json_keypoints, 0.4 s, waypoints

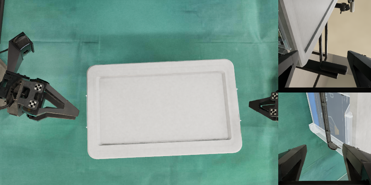R -67 -251 160, 14 61 -78, 8 78 62, 46. L -88 148 221, -23 -93 -29, 1 -30 95, 64. Camera -153 9 790, 18 1 -98, 1 -100 -1
{"right": {"points": [-83.1, -323.3, 254.2, -69.5, -276.2, 139.8, -64.2, -224.8, 180.4]}, "left": {"points": [-59.6, 259.8, 255.6, -87.3, 135.8, 260.4, -87.9, 161.1, 180.6]}}

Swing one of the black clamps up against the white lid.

{"right": {"points": [-94.9, -341.0, 209.1, -73.2, -265.3, 112.7, -69.8, -226.8, 166.5]}, "left": {"points": [-80.9, 280.0, 180.9, -83.4, 154.9, 203.6, -84.4, 168.3, 120.1]}}
